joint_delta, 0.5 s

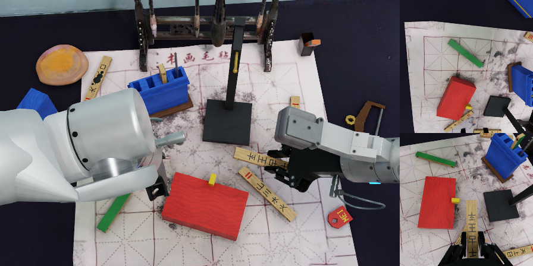R joints 78 61 -96 -113 55 31 17, 413 -82 130, 30 60 -74, 94 -31 14, 17. L joints -128 33 124 -114 91 -57 11, 384 93 209, 23 -12 -96, 96 18 21, 28. Camera 164 52 808, 41 -3 -91, -6 -100 0

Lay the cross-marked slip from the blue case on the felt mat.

R474483484564534537486483 L509496563507362521383501
